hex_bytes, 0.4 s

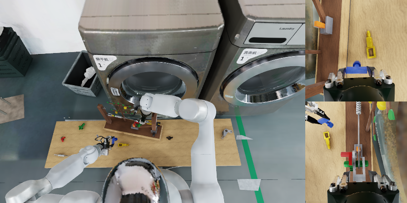R -96 1173 472, -20 98 2, 20 3 98, 45. L -317 1307 372, 25 82 52, -7 55 -83, 53. Camera 1491, -2 88 47, 100 2 0

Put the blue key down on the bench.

80080080080080080086D58488479B5DF6E97D6E0A
